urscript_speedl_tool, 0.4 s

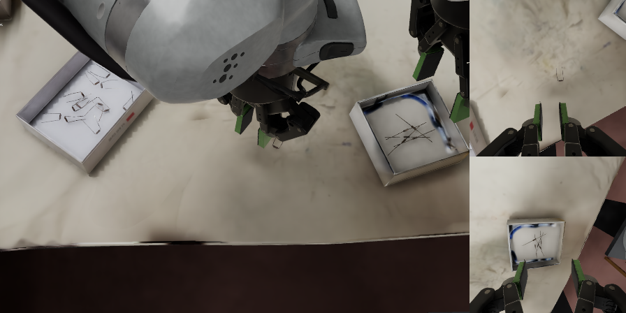R 214 576 308, 4 97 -26, 39 -25 -89, 61. L 13 624 290, -1 100 -4, 81 -2 -59, 25. Camera 689, -2 93 38, 100 2 0

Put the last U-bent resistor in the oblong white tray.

speedl(in_tool([0.001, 0.000, 0.000, 0.00, 0.00, 0.00]), a=5) # right
rq_move(79) # right
speedl(in_tool([0.008, 0.015, 0.042, 0.02, 0.04, -0.11]), a=5) # left
rq_move(181) # left
